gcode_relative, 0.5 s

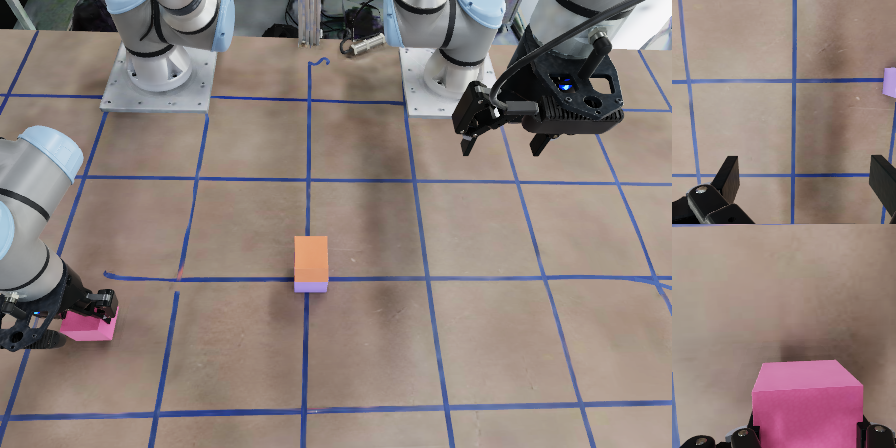R 643 -368 62, 1 -1 -100, 1 -100 1, 53. L 525 245 366, 0 0 -100, 0 -100 0, 86. Camera 883 -2 795, -50 6 -86, 3 100 6

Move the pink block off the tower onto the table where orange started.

T1 G91 G1 X0.0 Y0.5 Z0.0 A0.0 B0.0 C0.0 S12.6
T2 G91 G1 X0.0 Y0.0 Z0.0 A0.0 B0.0 C0.0 S85.9
